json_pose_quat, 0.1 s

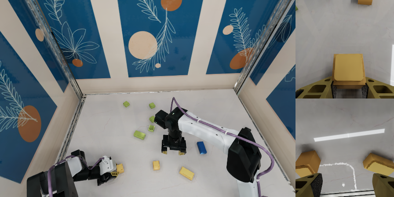R 248 -34 91, -18 0 -98, -13 -99 2, 56. L 199 247 27, 26 -77 -58, -96 -29 -4, 29. Camera -56 76 814, 68 0 -74, -2 -100 -3
{"right": {"position": [0.248, -0.034, 0.091], "rotation": [0.006, 0.994, -0.065, -0.091], "gripper": 0.056}, "left": {"position": [0.199, 0.247, 0.027], "rotation": [0.257, 0.710, -0.537, 0.377], "gripper": 0.029}}

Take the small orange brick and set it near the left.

{"right": {"position": [0.237, -0.045, 0.095], "rotation": [0.005, 0.996, 0.070, -0.056]}, "left": {"position": [0.191, 0.243, 0.024], "rotation": [0.280, 0.708, -0.525, 0.381], "gripper": 0.000}}
